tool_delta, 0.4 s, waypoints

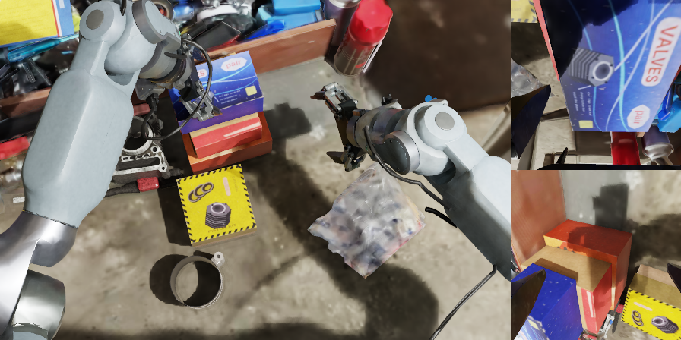R 110 1139 358, -42 85 33, 29 47 -83, 101. L -73 1102 413, 36 93 11, -30 0 95, 100. Camera 1333, 0 97 24, 100 0 0

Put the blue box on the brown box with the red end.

R500500500500500500501 L519488446499501500501
